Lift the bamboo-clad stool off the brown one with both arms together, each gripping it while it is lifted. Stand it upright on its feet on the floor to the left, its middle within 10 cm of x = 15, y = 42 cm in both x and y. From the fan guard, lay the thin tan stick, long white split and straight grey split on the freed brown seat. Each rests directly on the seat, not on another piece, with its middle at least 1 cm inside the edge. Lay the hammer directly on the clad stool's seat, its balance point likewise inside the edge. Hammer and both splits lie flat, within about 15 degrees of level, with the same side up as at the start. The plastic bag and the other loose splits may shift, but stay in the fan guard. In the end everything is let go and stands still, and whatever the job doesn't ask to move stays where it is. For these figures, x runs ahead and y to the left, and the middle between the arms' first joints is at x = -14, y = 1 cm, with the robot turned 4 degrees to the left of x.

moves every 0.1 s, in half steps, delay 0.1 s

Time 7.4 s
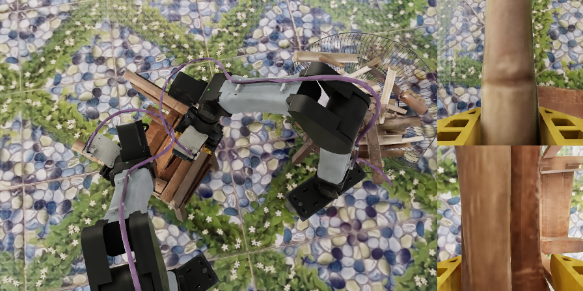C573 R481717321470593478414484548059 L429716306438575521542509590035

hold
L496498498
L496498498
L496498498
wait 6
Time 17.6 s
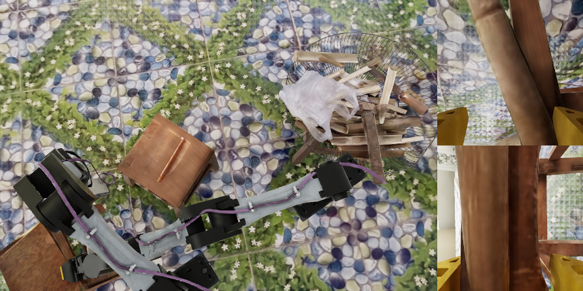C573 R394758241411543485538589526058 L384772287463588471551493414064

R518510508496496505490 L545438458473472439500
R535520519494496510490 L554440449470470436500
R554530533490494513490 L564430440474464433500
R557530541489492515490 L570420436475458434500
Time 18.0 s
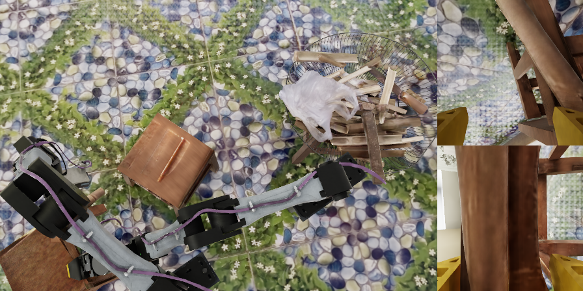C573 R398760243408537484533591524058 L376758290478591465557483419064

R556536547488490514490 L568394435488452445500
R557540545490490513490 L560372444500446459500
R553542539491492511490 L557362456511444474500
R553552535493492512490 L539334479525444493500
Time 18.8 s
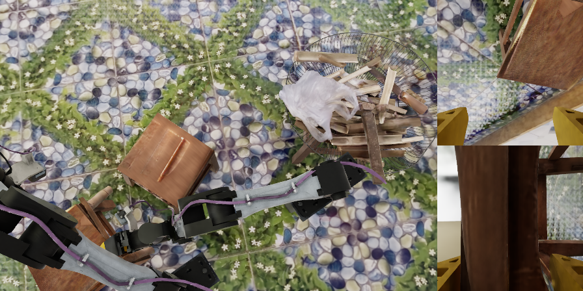C573 R414770255404516476514598513058 L370718282490597477583496445064

R511524500502496494490 L530402501539448512500
R510522497505498493490 L520400508542448519500
R508522497505498493490 L514398512545448523500
R507522499505498493490 L511396515546446525500
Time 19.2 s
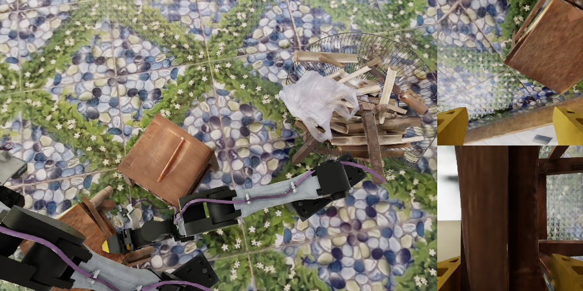C573 R415771256404515475513599512058 L370701279481598489592514463064

R507522499505498493490 L512404513547444522500
R507522499505498493490 L514410512550444521500
R508522497505498493490 L525424508549442513500
R507522499503498493490 L530432506550438510500
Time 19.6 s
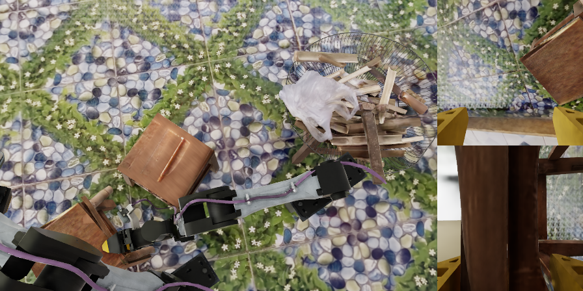C573 R415771256404515475512599512058 L370686278466594500593534489064

R506520500503498493490 L542452502549436496500
R506520500503498493490 L553472498547436485500
R507520499503498493490 L566498492544436473500
R507518499502498494490 L580518490542438461500
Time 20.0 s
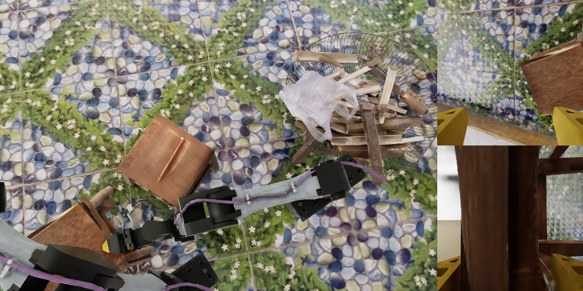C573 R415771256404515475512598512058 L373678276460592505590538521064

R507516499502498494490 L594534487539440453500
R506516500502498494490 L604538484538440449500
R507516499502498494490 L608534484537438452500
R505516498502498494490 L607524486536434459500
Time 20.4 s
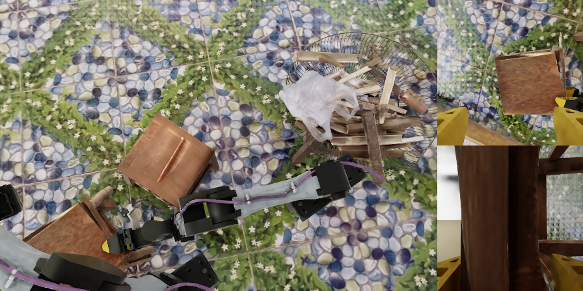C573 R415771256404515475512599512058 L382683272471595509585521549064

R505514498502498494490 L594502491536432476500
R504514500 L580486494533430488500
R504514500 L555482503526446494500
R504514500 L531486513521464496500
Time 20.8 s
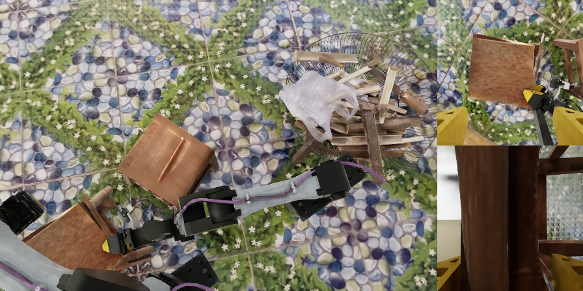C573 R415771256404515475512599512058 L394685267476596511568508573064

R504514500 L517496518518478494500
R504514500 L517504516512486492500
R504514502 L519504517512490492500
R504514502 L519504517510494491500
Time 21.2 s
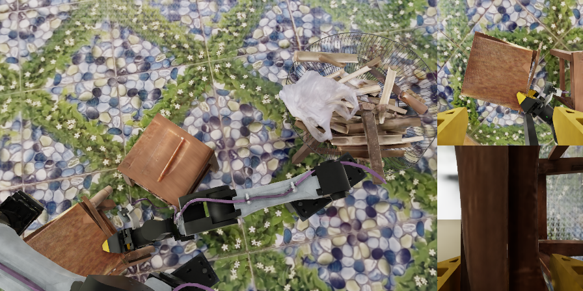C573 R415771256404515475512599512058 L394683267474596513560506580064

R504514500 L517504516509496493500
R504514502 L514500512509498495500
R504514502 L511500509506500496500
R504514502 L505496504
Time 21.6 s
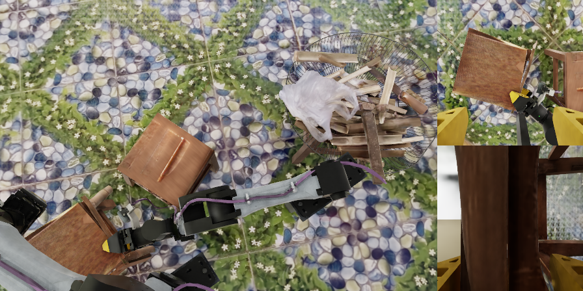C573 R415771256404515475512599512058 L396684268476596515557502582064

R504514500 L503496503
R504512502 L502496501
R504512502
R504512502
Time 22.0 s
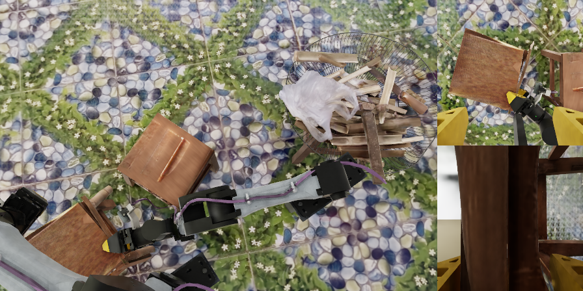C573 R415771256404515475512599512058 L397684269477596516558500582064

R503512499
R503512499
R492496494504500495490 L494524510494504500460
R481480488505500493490 L487548521488506497460
R473472482508500490490 L475594540479510493460
R466464477509500489490 L462638549470510490476
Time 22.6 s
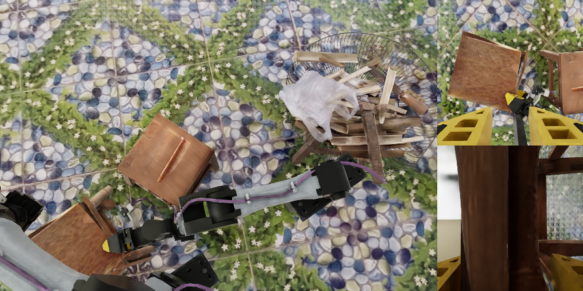C573 R415771256404515475512598512058 L397685272477596517560500580018

R461460473512500487490 L455666553464510487490
R459462473512502486490 L451666551464510492500
R462466471512502486490 L446656551466510499500
R463468470512502486490 L442646556468512504500
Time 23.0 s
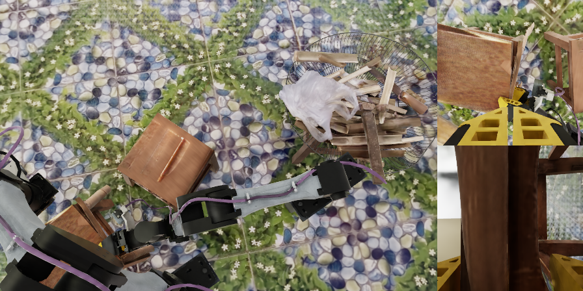C573 R412768254405520474517597515058 L395710281490599503568505573000

R463474470513502484490 L445646555469512507500
R464476468513502484490 L453654550468512504500
R472484473511504485490 L462660540466512503500
R482494480510504487490 L468664535466512503500
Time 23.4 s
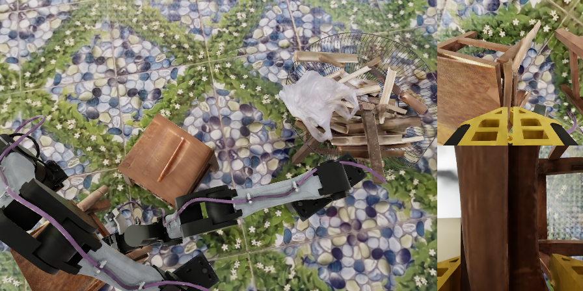C573 R408766252407525474521596519058 L389732292491599491574513566000

R491500485509504489490 L478668528464514503500
R495506487508504490490 L484670524464516503500
R495506487508504490490 L491672516462518504500
R495506487508504490490 L500672506460520503500
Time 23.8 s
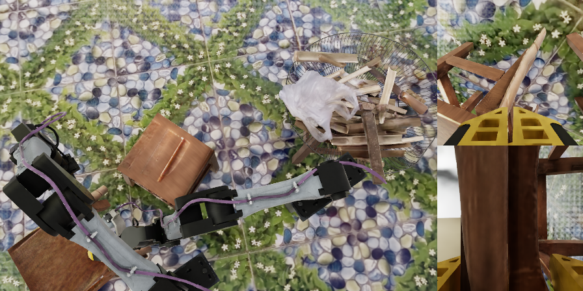C573 R407765251407526475522596519058 L386757302489597480579521558000

R495506487508504490490 L507658488461518501500
R495504487508504490490 L517646468462516497500
R495504487508504490490 L524620447466512494500
R495506487508504490490 L523600438468510493500
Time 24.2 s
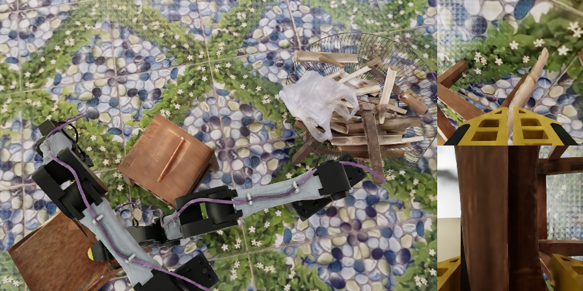C573 R407765251407526475522596519058 L385782308483595473582528550000

R495504487508504490490 L522566440473508493500
R495506487508504490490 L519544447476506495500
R495506487508504490490 L518530451478506495500
R495506487508504490490 L517528453478506495500
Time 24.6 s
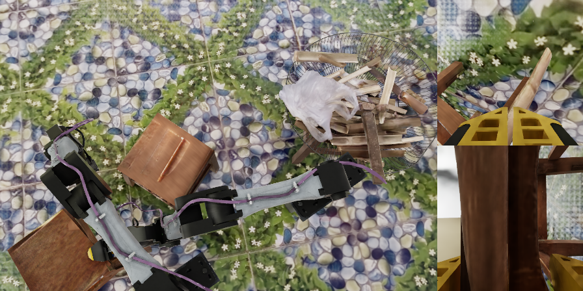C573 R407765251407526475522596519058 L385787307484594471583529548000

R495506487508504490490 L517528453478506495500
R495504487508504490490 L517528453479506493500
R495506487508504490490 L517526457481504494500
R495506487508504490490 L516520466485502494500
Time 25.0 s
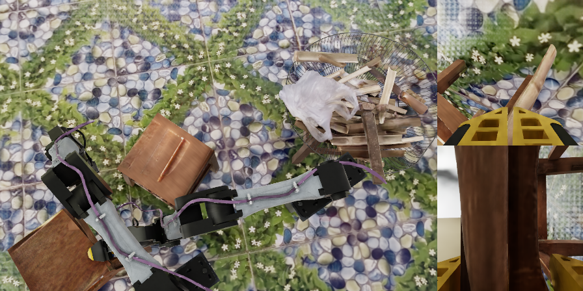C573 R407765251407526475522596519058 L386788304483593467583531546000

R495504487508504490490 L509508478491502496500
R495504487508504490490 L500498494
R495506487508504490490 L497494503
R495506487508504490490 L497496503
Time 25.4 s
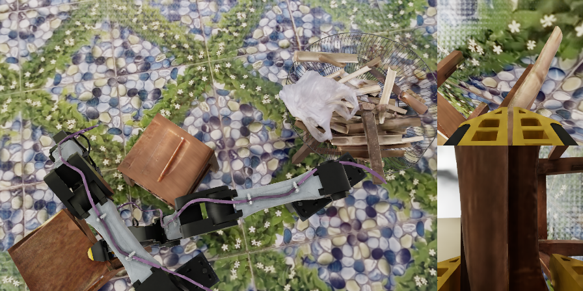C573 R407765251407526475522596519058 L388791300485591462585532542000

R495504487508504490490 L497496503
R495504487508504490490 L496496505
R495506487508504490490 L498496506
R495504487508504490490 L498496506
R495506487508504490490 L498498504
R495506487508504490490
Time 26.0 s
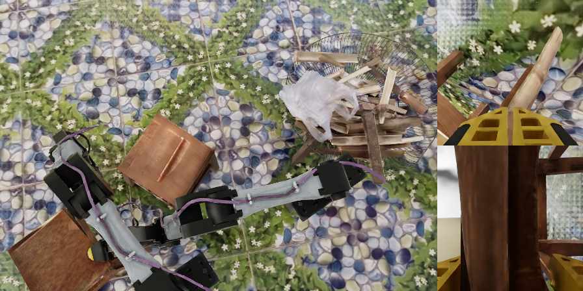C573 R407765251407526475522596519058 L388790301485591462585532542000

R495506487508504490490
R495506487508504490490
R495504487508504490490 L493500495
R495504487508504490490 L487502488500498500500
R495506487508504490490 L487506484499500497500
R495506487508504490490 L488510478497500497500
R495504487508504490490 L498514473495500496500
R495504487508504490490 L514520467492500492500
R495504487508504490490 L525524465489500491500
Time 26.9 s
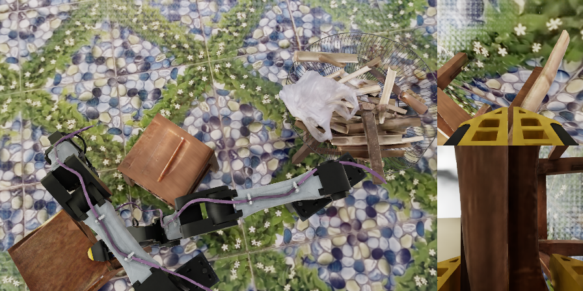C573 R407765251407526475522596519058 L385790300484592463585532543000

R495506487508504490490 L531528461487500488500
R495504487508504490490 L531528461489500489500
R495504487508504490490 L531530461489500491500
R495506487508504490490 L532530459489500491500
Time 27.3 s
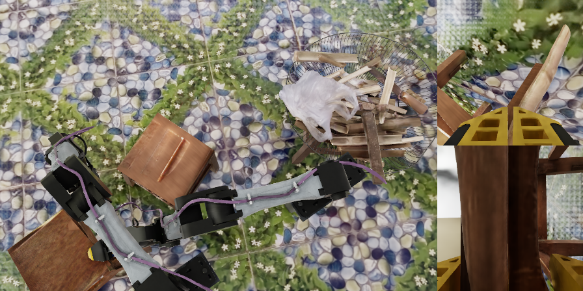C573 R407765251407526475522596519058 L386790299486591461585531542000

R495506487508504490490 L529528462489500491500
R495506487508504490490 L529526462489500491500
R495506487508504490490 L530528463489500491500
R495506487508504490490 L531528461489500491500
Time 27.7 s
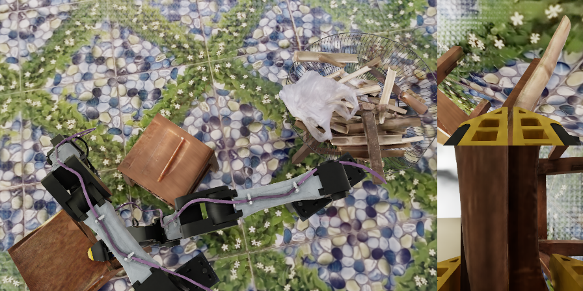C573 R407765251407526475522596519058 L387791297487591460586531542000

R495504487508504490490 L530526463489500491500
R495506487508504490490 L528526464490500492500
R495504487508504490490 L524524469490500492500
R495506487508504490490 L524524469492500492500
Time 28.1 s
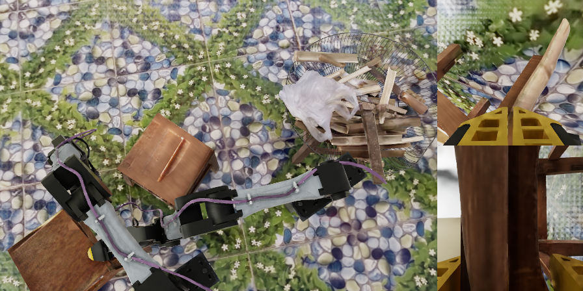C573 R407765251407526475522596519058 L388792296488590459586530541000

R495506487508504490490 L520522472492500492500
R495504487508504490490 L520520473492500494500
R495506487508504490490 L512514481495500496500
R495506487508504490490 L506506490
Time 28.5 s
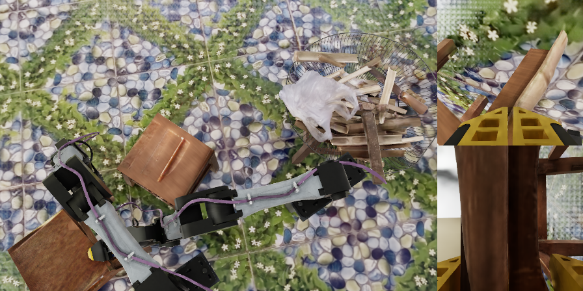C573 R407765251407526475522596519058 L391794294490590457587529540000

R495506487508504490490 L500498496
R495506487508504490490 L499498497
R495504487508504490490
R495504487508504490490
R495506487508504490490
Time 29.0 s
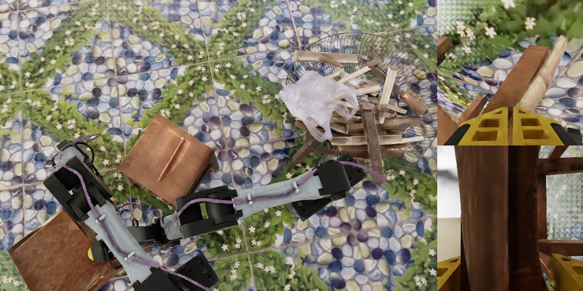C573 R407765251407526475522596519058 L391795293491589456587529540000

R496506490506504490490 L498496499
R495506491506502490490 L497496501
R496508494506502490490 L495496502
R497508497506502490490 L496496505
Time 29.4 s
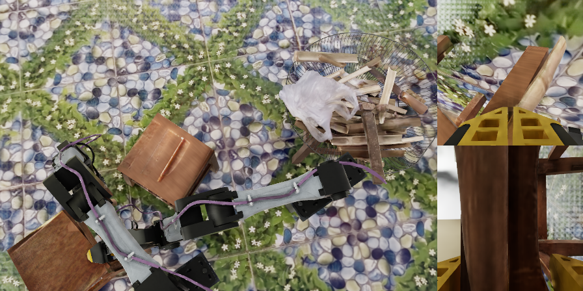C573 R407765250407527476522596519058 L392795292491589455587529540000

R499508497506500490490 L496496505
R498510499506500490490 L496496505
R498510499506500490490 L498496506
R498510499506500490490 L498496506
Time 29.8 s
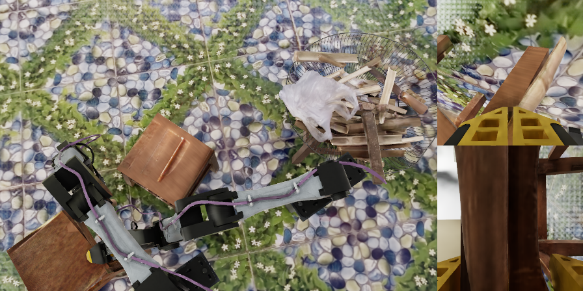C573 R407765250407527476523595520058 L392795292491589455587529540000

R500512500506500492490 L498496506
R504514502506500492490 L498496506
R504514502506500492490 L498496506
R504514502506500492490 L498496506
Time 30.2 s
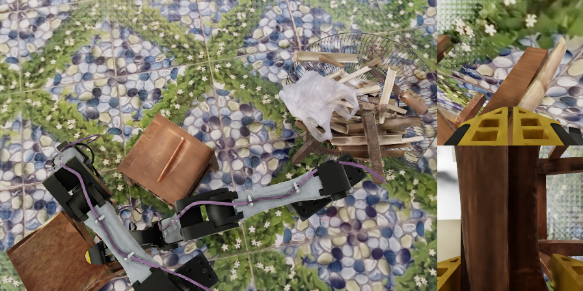C573 R406765250407528476523595520058 L392795292491589455587529540000

R504514502506500492490 L480484522506500507500
R505516504505500493490 L464470539511500511500
R505516504505500493490 L444438562517500516500
R505516504505500493490 L429408579524500521500
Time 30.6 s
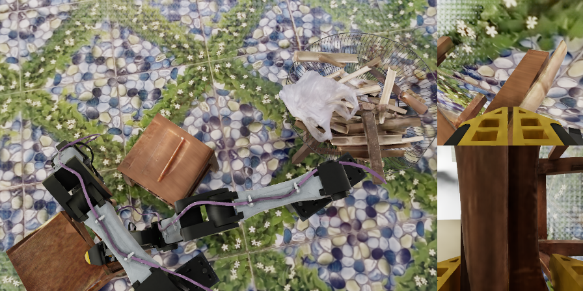C573 R406764249407528476524595520058 L390794293490589456587529540000

R505516504505500493490 L438366566525496519500
R505516504505500493490 L446326553526492515500
R511520509502500496490 L460306529531486513500
R520526515500500500490 L470310509537480511500
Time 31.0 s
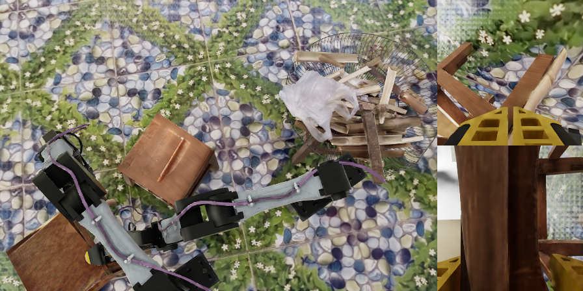C573 R406764249407528476524595520058 L385778298486591462585531543000

R527532520497500501490 L487330490538476507540
R531536524496500505490 L491346490544474509540
R532538526493500506490 L497354490546476510540
R533542531492500508490 L499352491547476511525
